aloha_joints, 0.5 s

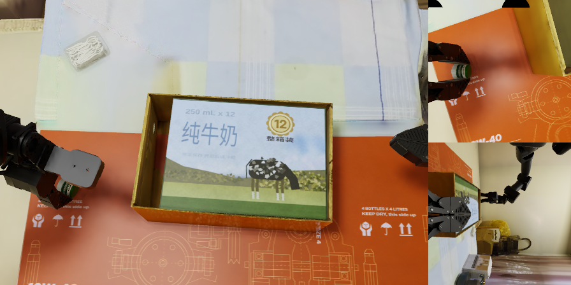R joints 13 -46 -11 -90 -51 -9 88, 373 -268 192, 17 99 2, 99 -17 0, 0. L joints 58 114 34 -127 14 34 -53, 335 287 35, -1 0 -100, -94 33 1, 29. Camera 160 -2 845, 31 2 -95, 1 -100 -2
[1.016, 1.995, 0.590, -2.214, 0.247, 0.597, -0.932, 0.27, 0.232, -0.799, -0.186, -1.562, -0.886, -0.161, 1.540, 0.00]

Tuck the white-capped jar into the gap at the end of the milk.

[0.874, 2.065, 0.799, -2.387, 0.513, 0.893, -1.021, 0.00, 0.232, -0.799, -0.186, -1.562, -0.886, -0.161, 1.540, 0.00]
